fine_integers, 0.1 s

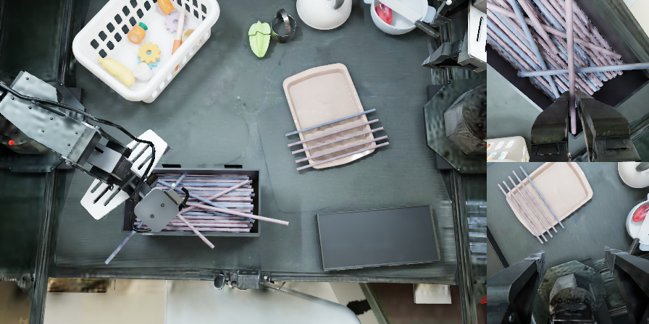R 54 -279 278, 10 34 -94, 96 -27 0, 62. L -155 175 162, -13 -14 -98, -75 66 0, 2. Camera -250 -8 838, 21 3 -98, 1 -100 -3
5434,-27919,27840,-23114,-17460,-4210,6180,-15482,17514,16207,12292,-26984,1111,216

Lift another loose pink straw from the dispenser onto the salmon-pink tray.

5423,-27905,27833,-23138,-17449,-4197,6180,-15579,17323,18808,12254,-26827,1351,0
